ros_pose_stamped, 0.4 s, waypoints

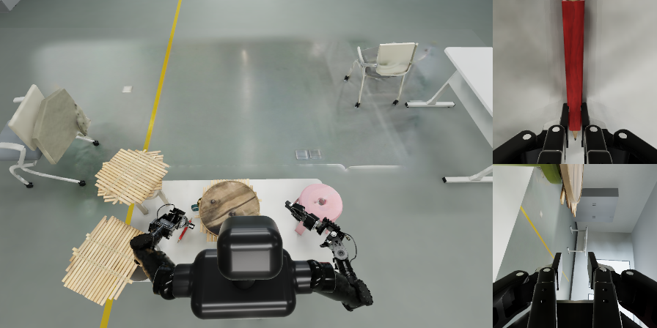R 360 -230 296, 70 70 -14, 10 10 99, 30. L 361 318 14, 19 -9 -98, 43 90 1, 13. Camera -95 5 1431, 52 -3 -85, -2 -100 2
right_pose: {position: {x: 0.3604, y: -0.2303, z: 0.2960}, orientation: {x: 0.289, y: 0.697, z: 0.607, w: 0.250}}
right_gripper: {position: 0.0300}
left_pose: {position: {x: 0.3609, y: 0.3185, z: 0.0140}, orientation: {x: 0.220, y: 0.970, z: -0.021, w: 0.105}}
left_gripper: {position: 0.0132}

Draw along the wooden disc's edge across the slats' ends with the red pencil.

right_pose: {position: {x: 0.3607, y: -0.2308, z: 0.2955}, orientation: {x: 0.289, y: 0.697, z: 0.606, w: 0.250}}
right_gripper: {position: 0.0308}
left_pose: {position: {x: 0.3569, y: 0.3187, z: 0.0530}, orientation: {x: 0.216, y: 0.971, z: -0.020, w: 0.100}}
left_gripper: {position: 0.0000}
